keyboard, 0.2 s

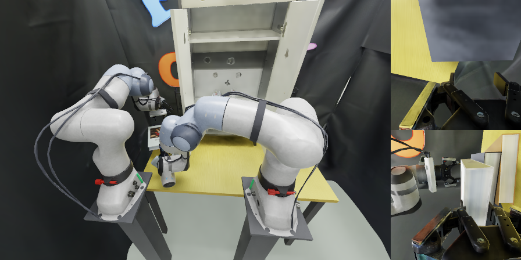R -289 756 856, -28 -3 96, -2 100 3, 38. L -367 746 1204, -7 95 29, -97 0 -22, 70. Camera 862, -3 59 80, 100 6 0

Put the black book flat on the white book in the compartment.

R> d9 f3 s35 q4 x38 L> a1 f22 w3 x1
